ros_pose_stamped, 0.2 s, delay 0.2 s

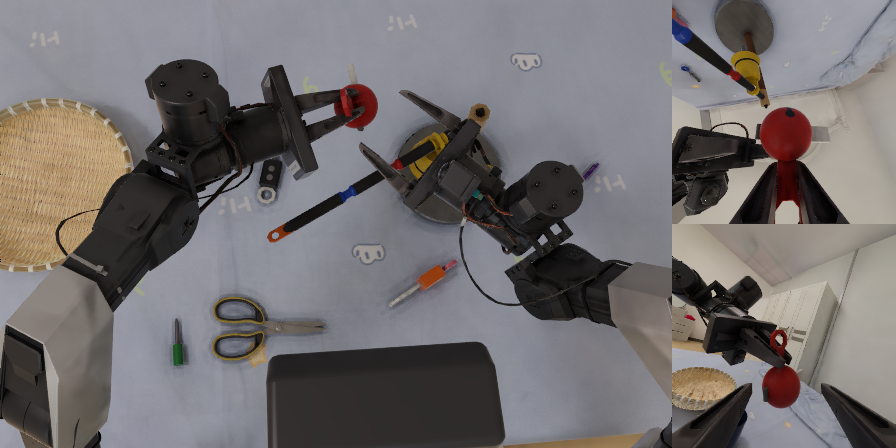R 433 -47 343, 67 73 9, 67 -65 36, 69. L 451 -5 366, 33 -93 -18, 92 28 27, 15. Camera 168 32 1002, 23 -2 -97, -8 -100 0
right_pose: {position: {x: 0.4332, y: -0.0473, z: 0.3428}, orientation: {x: -0.558, y: -0.381, z: -0.718, w: 0.168}}
right_gripper: {position: 0.0686}
left_pose: {position: {x: 0.4510, y: -0.0051, z: 0.3660}, orientation: {x: 0.524, y: 0.562, z: -0.292, w: 0.569}}
left_gripper: {position: 0.0151}

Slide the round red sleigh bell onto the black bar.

right_pose: {position: {x: 0.4363, y: -0.0432, z: 0.3359}, orientation: {x: -0.564, y: -0.371, z: -0.718, w: 0.168}}
left_pose: {position: {x: 0.4554, y: -0.0067, z: 0.3667}, orientation: {x: 0.517, y: 0.569, z: -0.294, w: 0.568}}
left_gripper: {position: 0.0000}
